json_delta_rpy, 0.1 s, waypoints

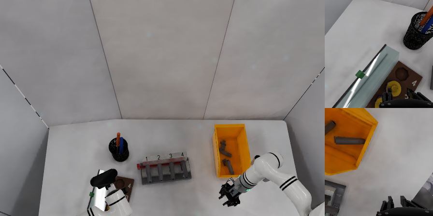R 306 -196 126, -16 30 -94, -89 -45 0, 24. L 354 238 88, 31 15 -94, 42 -91 -1, 35. Camera 56 58 1359, 48 -2 -88, -3 -100 0

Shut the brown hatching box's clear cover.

{"right": {"position": {"x": 0.0, "y": 0.2, "z": 0.0}, "rotation": {"roll": -0.1, "pitch": 0.0, "yaw": 0.0}, "grip": 0.42}, "left": {"position": {"x": 0.9, "y": -7.2, "z": 15.8}, "rotation": {"roll": 0.3, "pitch": 0.3, "yaw": -12.8}, "grip": 0.51}}
